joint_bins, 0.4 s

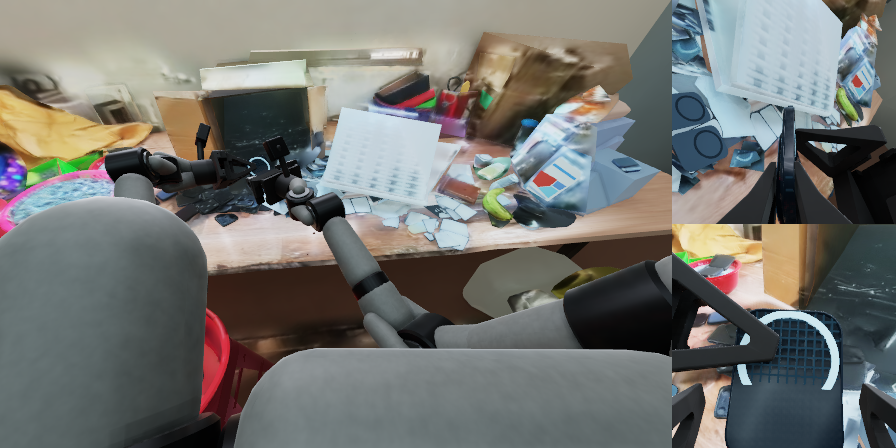R joints 3 -23 -35 -91 -17 27 -15, 601 246 198, 68 71 -17, 72 -69 -5, 84. L joints -16 26 24 -91 29 68 -66, 614 280 212, 56 -79 -24, -47 -54 70, 9. Torso joints 567. Base. Camera 64 61 572, 70 0 -72, 0 -100 0

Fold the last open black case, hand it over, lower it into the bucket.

138 152 121 84 131 148 127 241 132 129 130 125 129 128 127 0 128 128 128 128
